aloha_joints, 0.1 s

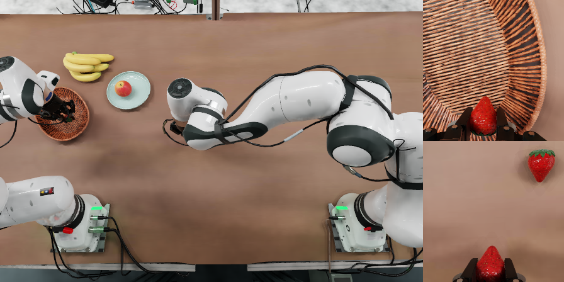R joints 51 41 16 -90 -13 130 75, 296 115 66, 0 1 -100, -4 -100 -1, 30. L joints 12 -3 2 -158 0 154 -12, 376 622 71, 0 -1 -100, 42 -91 1, 28. Camera -81 16 1024, 35 1 -94, 0 -100 -1
[0.215, -0.051, 0.034, -2.752, -0.005, 2.696, -0.201, 0.31, 0.888, 0.719, 0.287, -1.562, -0.226, 2.274, 1.306, 0.34]

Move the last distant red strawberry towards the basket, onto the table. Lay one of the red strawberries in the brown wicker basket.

[0.227, 0.062, 0.046, -2.702, -0.012, 2.757, -0.149, 0.00, 0.912, 0.808, 0.276, -1.468, -0.256, 2.255, 1.288, 0.00]
